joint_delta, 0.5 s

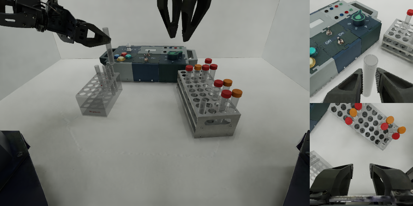R joints 50 -1 19 -2 72 101, 222 -36 235, 1 2 -100, -77 -64 -1, 29. L joints -2 -9 61 72 -45 -39, 315 146 203, 57 -71 -43, -78 -62 0, 14. Camera -117 8 313, 80 2 -60, 1 -100 -2

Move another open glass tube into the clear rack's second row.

R500416668497427506501 L601576448587429510486
